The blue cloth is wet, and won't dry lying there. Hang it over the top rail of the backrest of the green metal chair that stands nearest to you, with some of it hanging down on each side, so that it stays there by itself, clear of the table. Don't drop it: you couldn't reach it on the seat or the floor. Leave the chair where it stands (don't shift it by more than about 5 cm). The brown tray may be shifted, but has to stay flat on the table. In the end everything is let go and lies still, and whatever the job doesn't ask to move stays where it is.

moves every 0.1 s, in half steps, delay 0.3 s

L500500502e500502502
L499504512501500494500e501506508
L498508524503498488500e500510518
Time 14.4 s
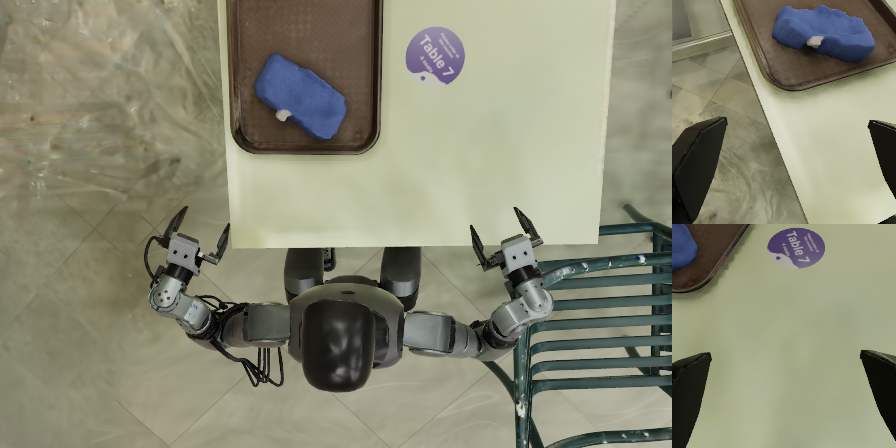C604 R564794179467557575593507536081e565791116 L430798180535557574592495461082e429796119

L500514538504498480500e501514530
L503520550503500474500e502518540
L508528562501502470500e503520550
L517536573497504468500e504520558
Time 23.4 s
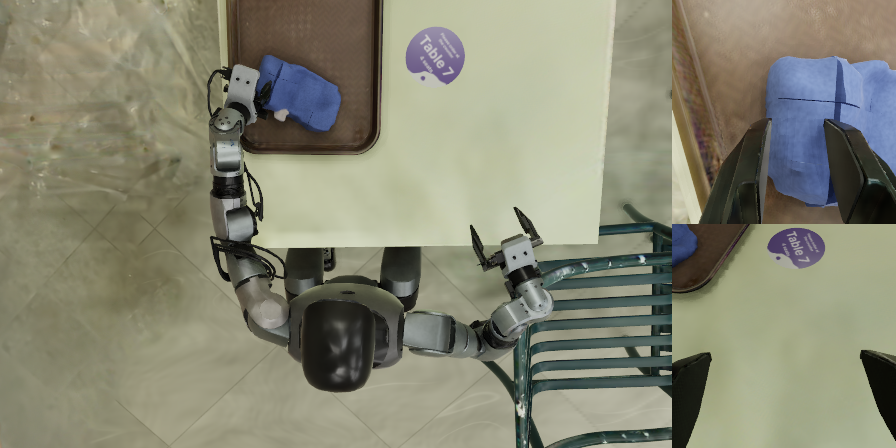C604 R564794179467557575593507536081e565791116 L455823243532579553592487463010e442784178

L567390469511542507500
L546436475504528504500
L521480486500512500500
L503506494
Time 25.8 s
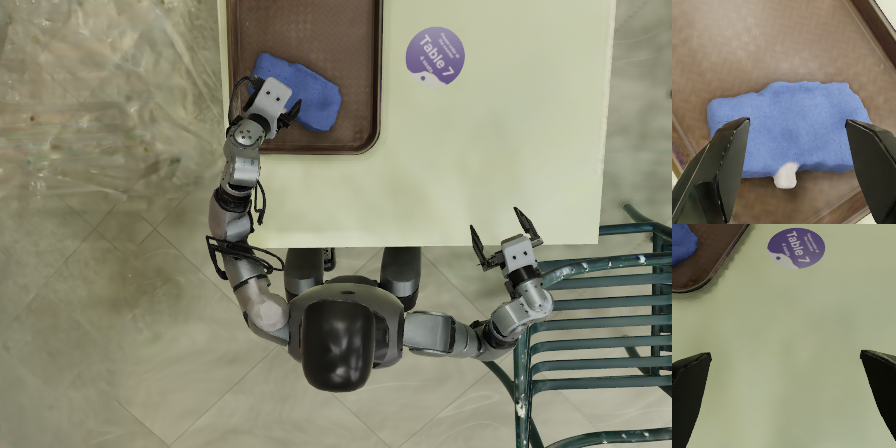C604 R564794179467557575593507536081e565791116 L466812238534581548585497447055e442782179

L502534500496494504500
L500534500496494504500
L496520500498494502500
L496516502498494502500
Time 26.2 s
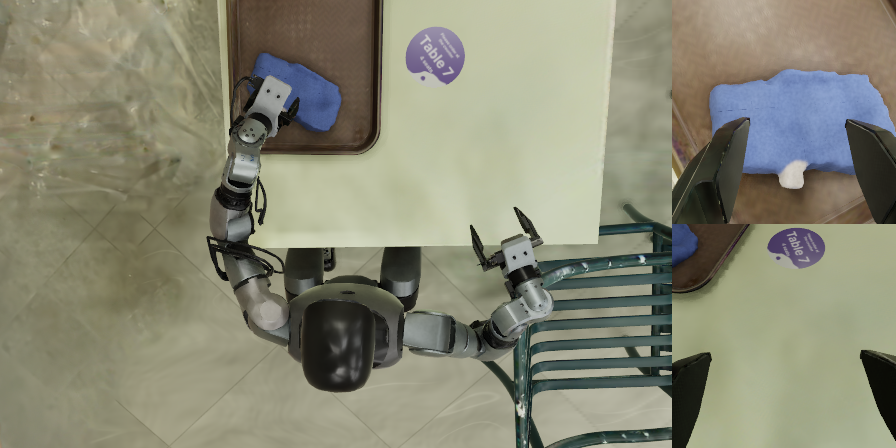C604 R564794179467557575593507536081e565791116 L467818237530583547587496450055e442784178

L498518502498496504500
L498522500498496504500
L494522503499494506500
L496520502498496504500
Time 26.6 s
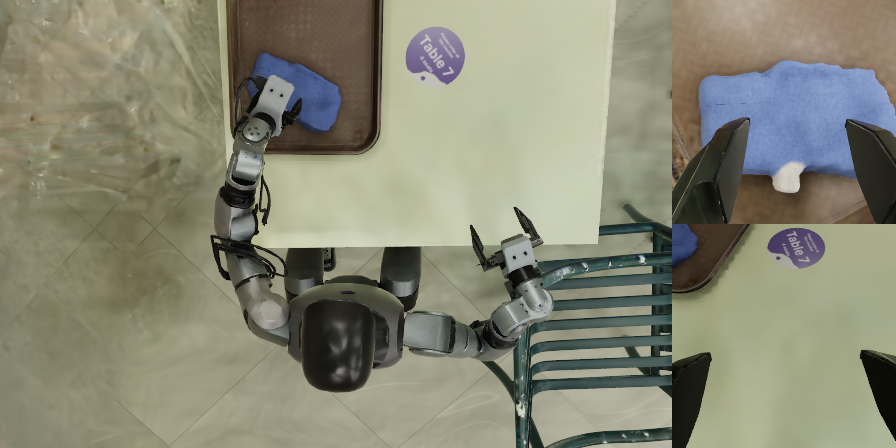C604 R564794179467557575593507536081e565791116 L467822237529584546588495453055e444785178

L496516502500496504500
L496516502500496504500
L498514502e498498500
L496512504500496504500e496496500
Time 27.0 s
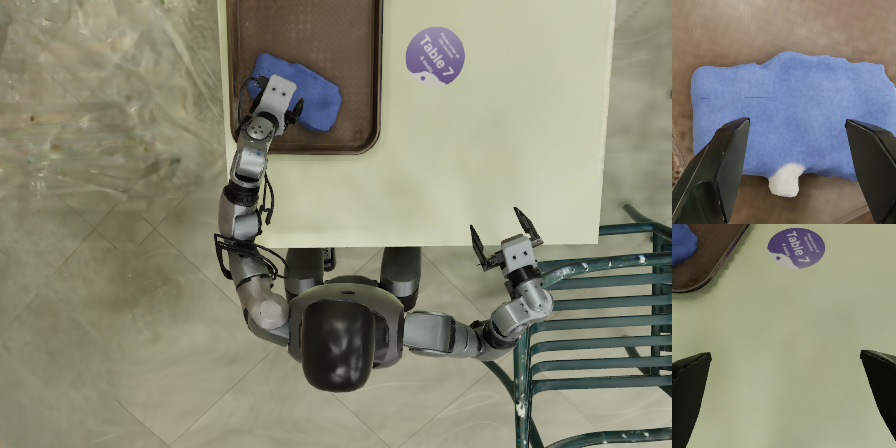C604 R564794179467557575593507536081e565791116 L467825237527585545589496455055e445787178

L502512500
L504508502
L504506502500500502500
L504508502
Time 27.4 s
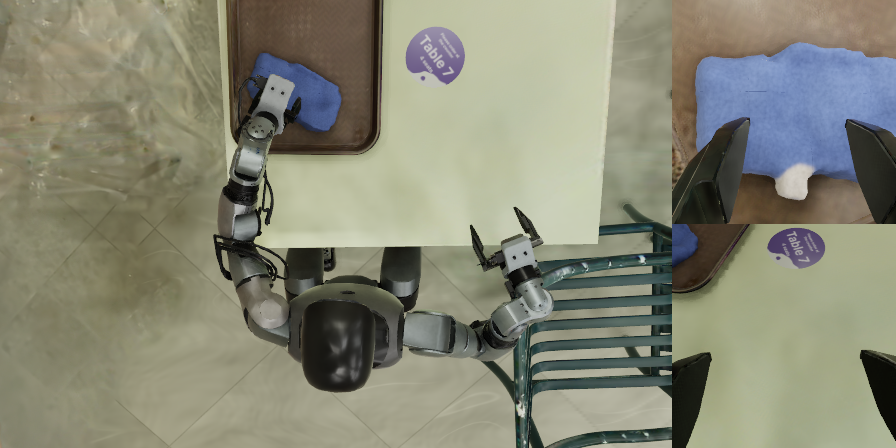C604 R564794179467557575593507536081e565791116 L465828237523586546591498458055e445787178

L502510500
L500508500500500502500
L500510500498498504500
L500510500
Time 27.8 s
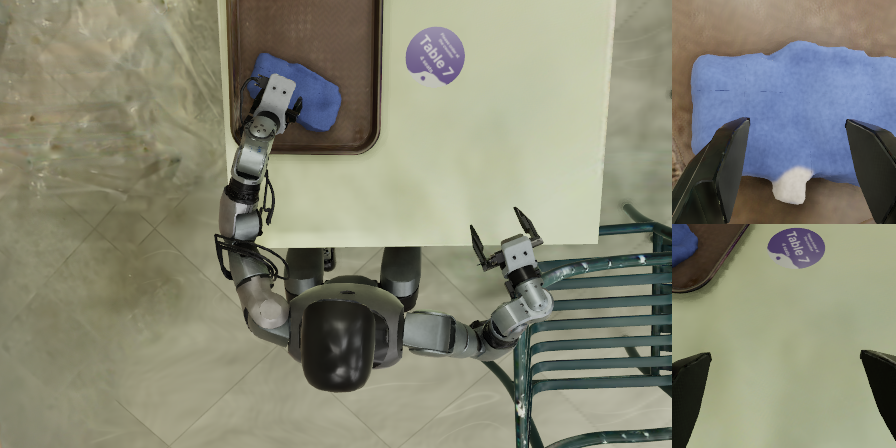C604 R564794179467557575593507536081e565791116 L466829237523586545591498459055e445787178

L500510500
L500506502
L500506502
L500508500500498502500
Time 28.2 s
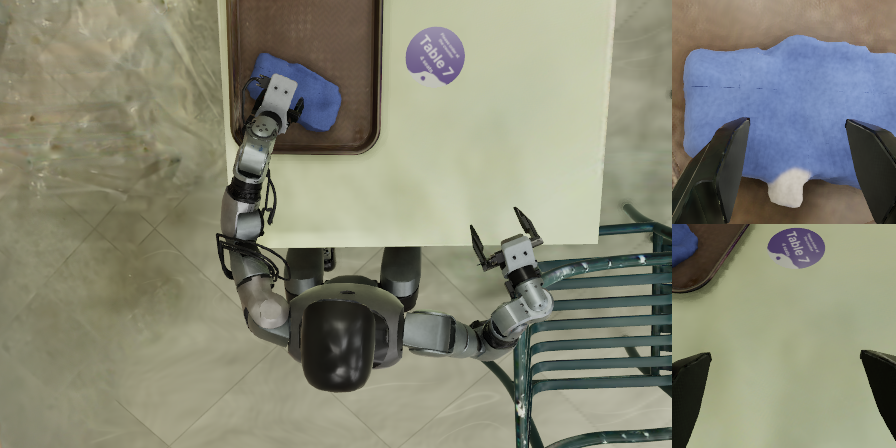C604 R564794179467557575593507536081e565791116 L466831236522587544592497460055e446788178

L500508500
L500506502e496494502
L498502502e494492503
hold
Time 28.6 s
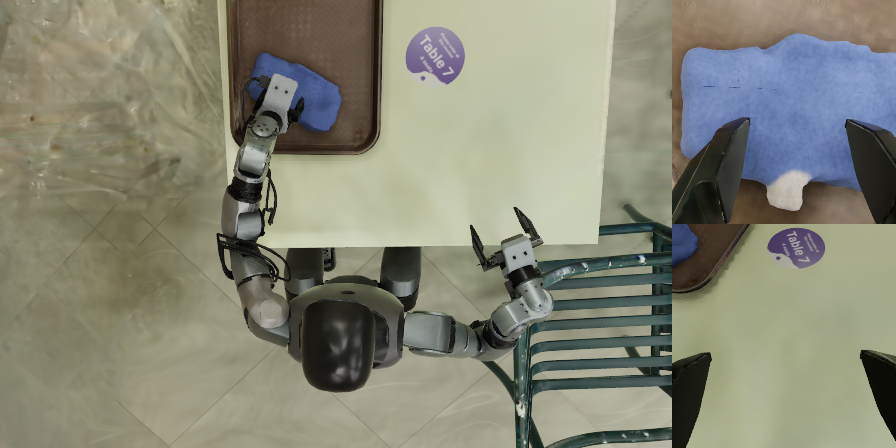C604 R564794179467557575593507536081e565791116 L466832236522587545592497460055e446788178

L504498502
hold
hold
hold
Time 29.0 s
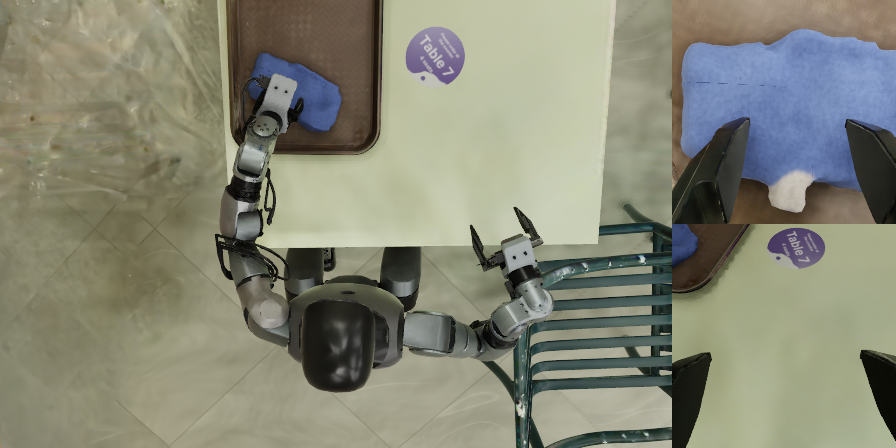C604 R564794179467557575593507536081e565791116 L466833236521587545592498461055e445788178

hold
L500502502
L500506502
L500508502
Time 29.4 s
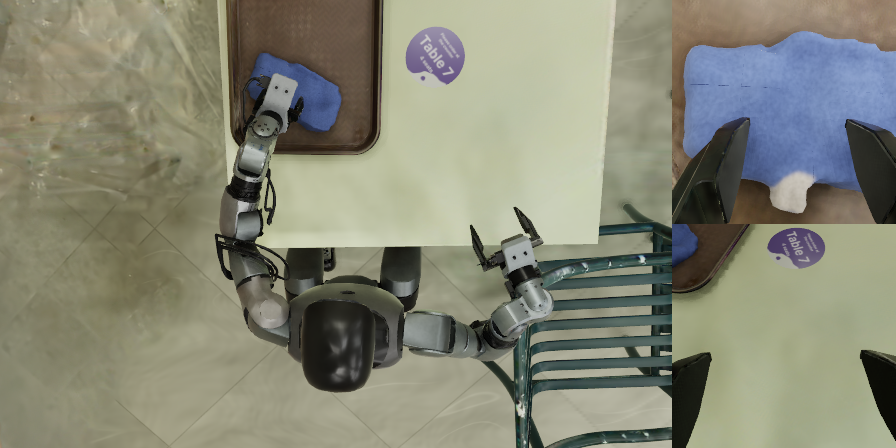C604 R564794179467557575593507536081e565791116 L466833237520587545592499461055e445788178

L502508500500500502500
L504510500
L504512500
L502514498
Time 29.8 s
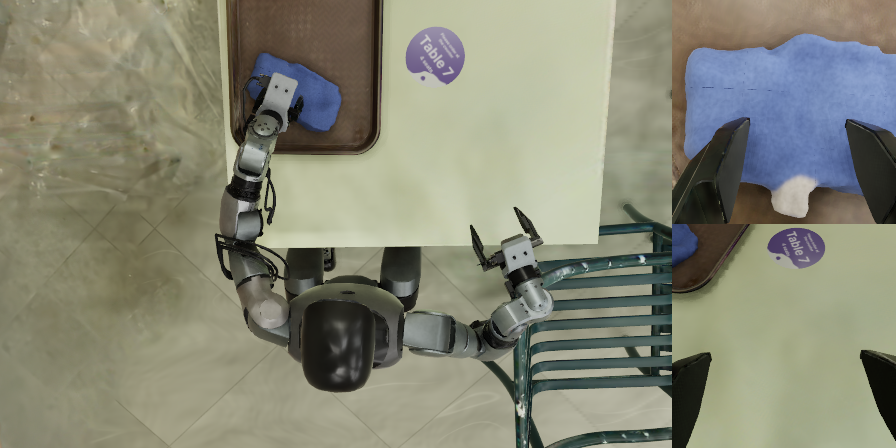C604 R564794179467557575593507536081e565791116 L466833237520587546592499461055e446788178

L500512498
L500512498498498502500
L500512498
L500514498
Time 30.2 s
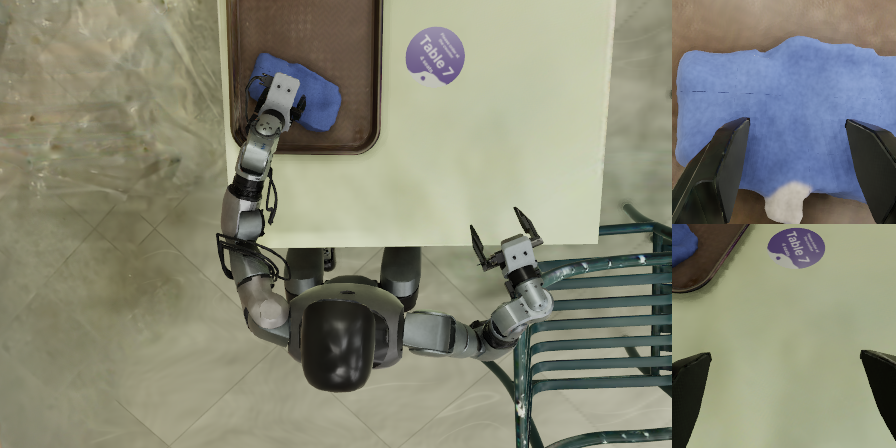C604 R564794179467557575593507536081e565791116 L467834237521586546592499460055e446788178

L498512498
L498514498
L498516496
L498514496
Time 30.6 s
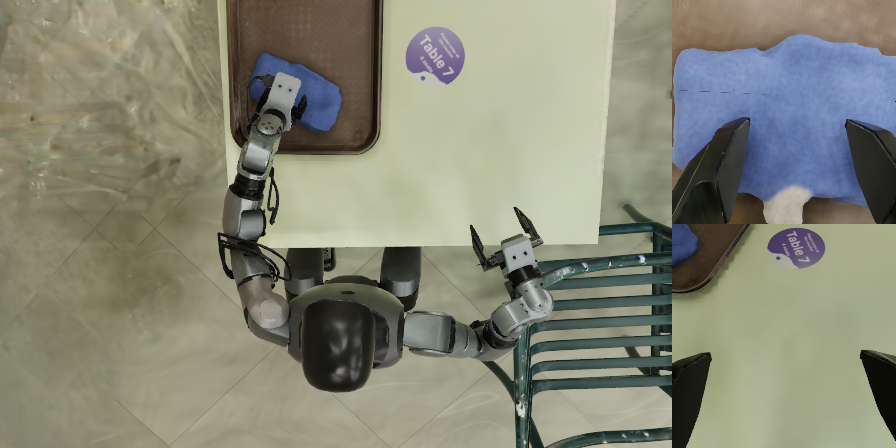C604 R564794179467557575593507536081e565791116 L467835238520587546592499461055e447788178

L499514494
L499514494
L499516494
L500516496
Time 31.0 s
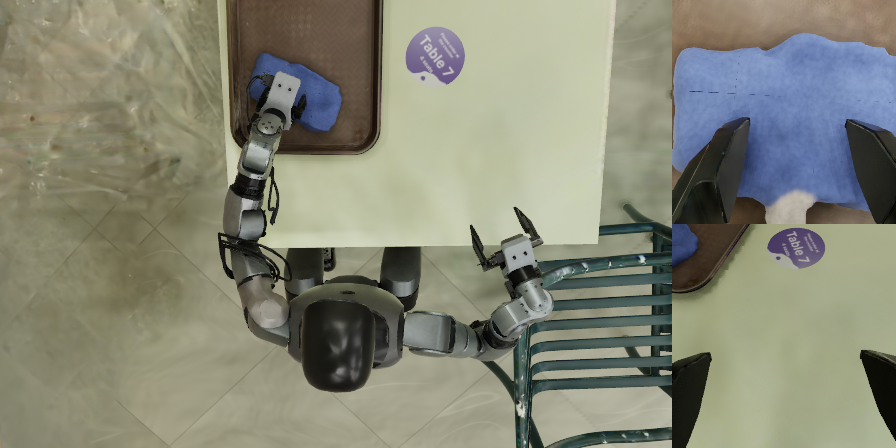C604 R564794179467557575593507536081e565791116 L467836238520586546592500462055e447789178

L499516494
L499518494
L499518492
L499520492
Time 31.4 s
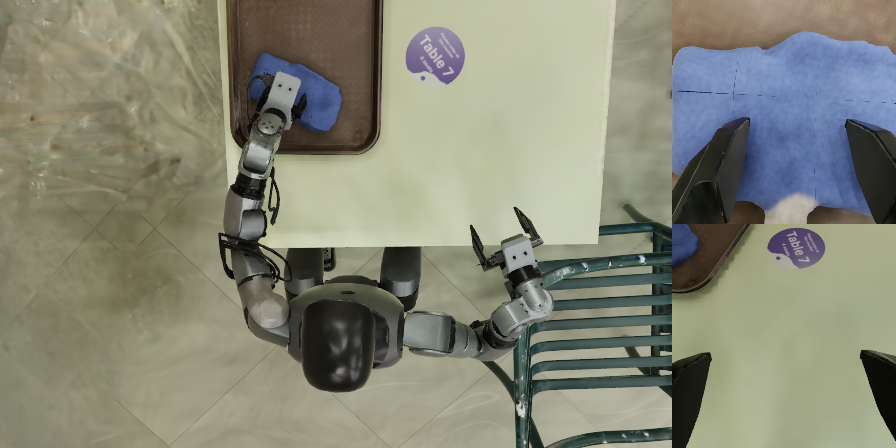C604 R564794179467557575593507536081e565791116 L467837238520586547592500462055e447789178

L500500500500500500500
L500500500
hold
hold
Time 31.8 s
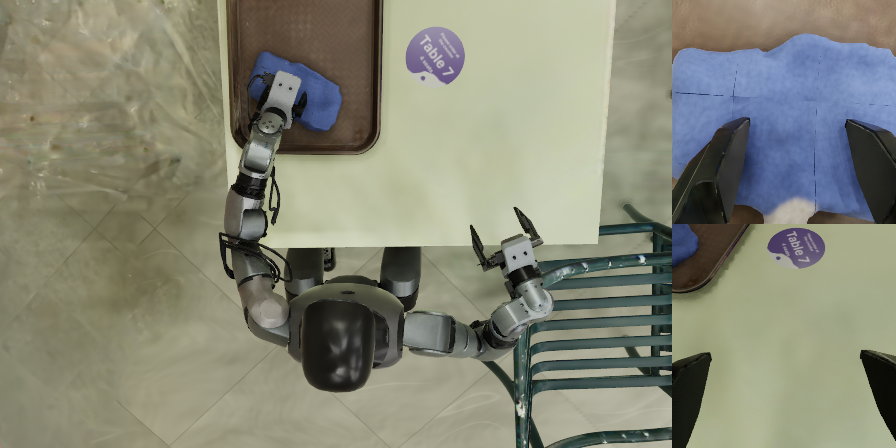C604 R564794179467557575593507536081e565791116 L467837239520585548592500462055e447789178

L500510498
L500516498
L503514486500494500500
L505512471498490502500
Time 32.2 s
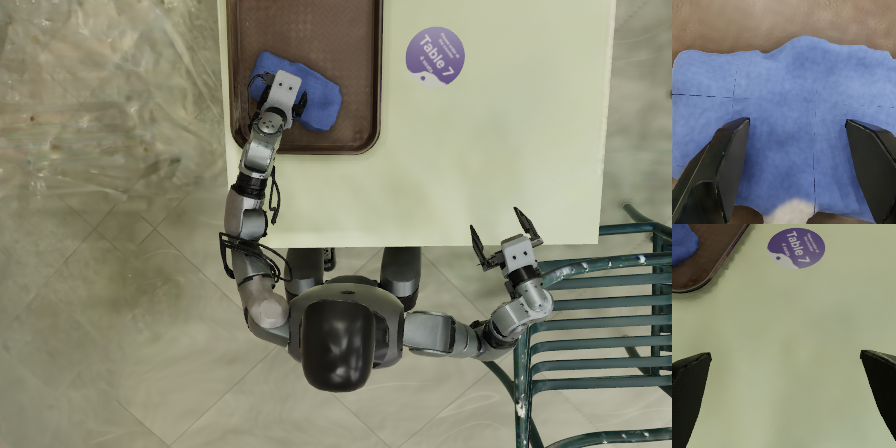C604 R564794179467557575593507536081e565791116 L467837239520586548592500462055e447790177

L508510461496486500500
L509510465494490499500
L511508465494490499500
L510510461494488499500
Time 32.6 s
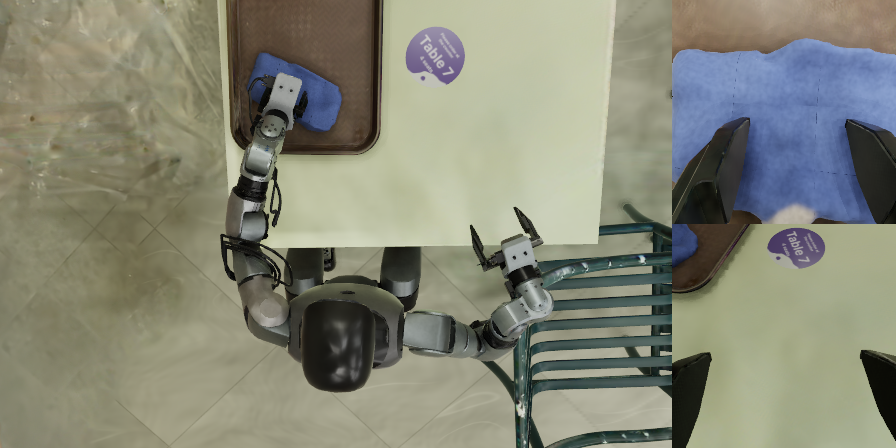C604 R564794179467557575593507536081e565791116 L467837238516584551594503466055e447792176

L514508456494486499500
L511508465496490498500
L506482475496496498500
L501458486
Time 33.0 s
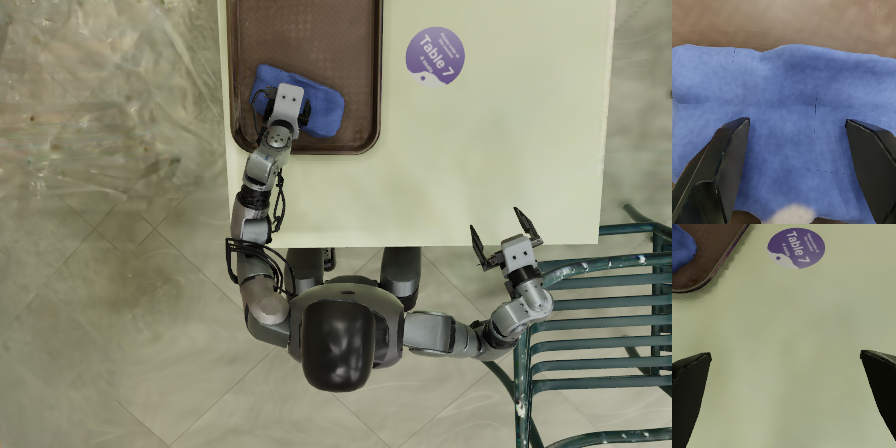C604 R564794179467557575593507536081e565791116 L469837234512584552596502474055e449796173

L492462497493502495527e483478516
L484478504493502491527e467470513
L476498502491502489514
L488502503493502487500
